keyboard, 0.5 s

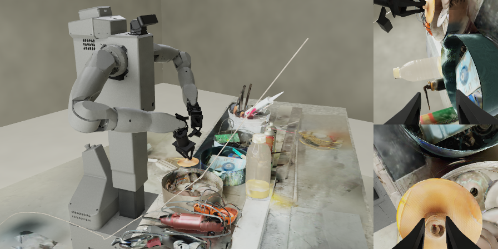R 7 742 1565, 24 93 27, 67 4 -74, 23. L 67 701 1869, 13 28 -95, 0 96 28, 38. Camera 907, 0 34 94, 100 0 0

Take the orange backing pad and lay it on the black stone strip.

R> d11 r15 w68 i4 q2 j5 x23 L> a63 f3 s8 k6 q9 z2
